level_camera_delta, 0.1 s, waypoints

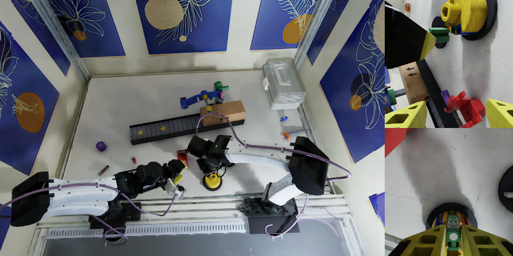R 41 857 349, -9 97 21, 90 -1 43, 12. L -67 839 324, 71 53 46, -39 84 -38, 50. Camera 941, -3 85 53, 100 3 0

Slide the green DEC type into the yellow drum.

R500503501500501501488 L501499500500500500499
